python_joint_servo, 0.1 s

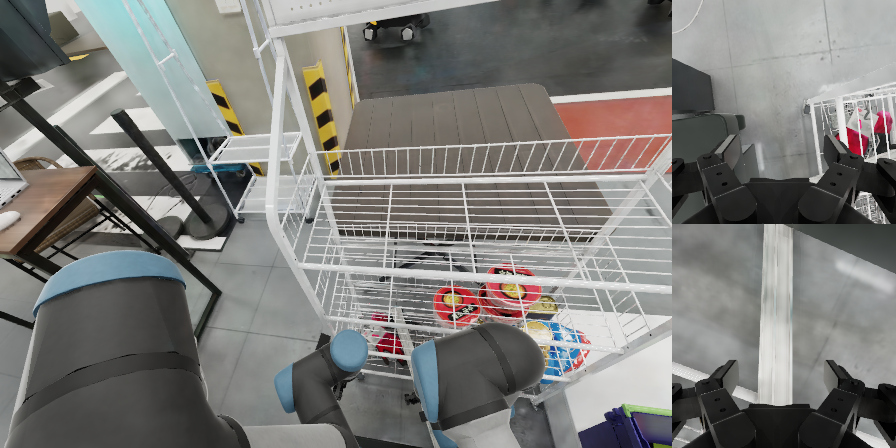R joints -154 -2 98 -186 -90 182, 377 -24 172, 0 -1 -100, -39 92 -1, 75. L joints -230 -63 142 -159 -80 -134, 345 211 533, 2 23 -97, 99 -12 0, 75. Camera 183 32 1400, 60 26 -75, 18 -97 -19
right.servo_j([-2.695, -0.029, 1.714, -3.248, -1.578, 3.180])
right.gripper.move(0.075)
left.servo_j([-4.011, -1.102, 2.475, -2.780, -1.400, -2.332])
left.gripper.move(0.075)

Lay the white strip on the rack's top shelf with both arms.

right.servo_j([-2.696, -0.017, 1.704, -3.242, -1.576, 3.195])
left.servo_j([-4.016, -1.089, 2.474, -2.784, -1.398, -2.345])
